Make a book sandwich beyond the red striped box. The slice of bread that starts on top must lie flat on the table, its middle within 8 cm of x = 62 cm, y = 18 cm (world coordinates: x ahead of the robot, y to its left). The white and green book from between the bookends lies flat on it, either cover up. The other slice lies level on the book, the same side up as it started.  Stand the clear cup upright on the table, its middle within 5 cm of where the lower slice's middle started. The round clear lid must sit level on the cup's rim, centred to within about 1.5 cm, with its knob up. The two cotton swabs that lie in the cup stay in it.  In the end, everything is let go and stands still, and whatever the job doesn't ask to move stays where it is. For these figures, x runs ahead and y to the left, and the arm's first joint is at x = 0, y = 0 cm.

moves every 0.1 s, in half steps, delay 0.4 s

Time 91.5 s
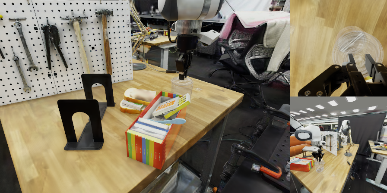C528 R539567416500600500446500416025e565428328

R498494494
R496494495
R496494495
R499496496
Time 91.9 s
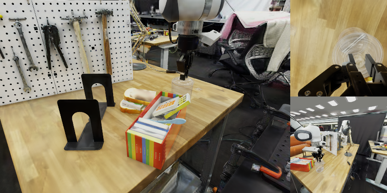C528 R541567417500600501446501416025e565428328

hold
hold
hold
hold
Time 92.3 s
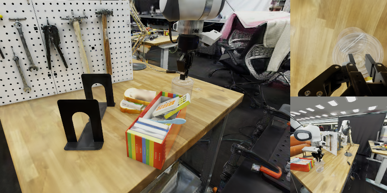C528 R540566416499600501446500416025e565427328

hold
R501504502
R501506504
R500508506
R501512508
R501510508502500499514
R503508509502500499510
R499496515499500498521
R496484518499500498514
